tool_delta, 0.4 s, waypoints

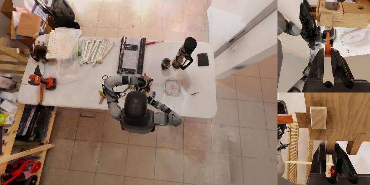R 14 962 187, -84 -1 54, 1 100 5, 10. L 70 875 211, 43 87 -24, 53 -3 85, 12. Camera 1044, -1 98 21, 100 1 0

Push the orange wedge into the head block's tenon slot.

R500500500500500500490 L503501501501500502488
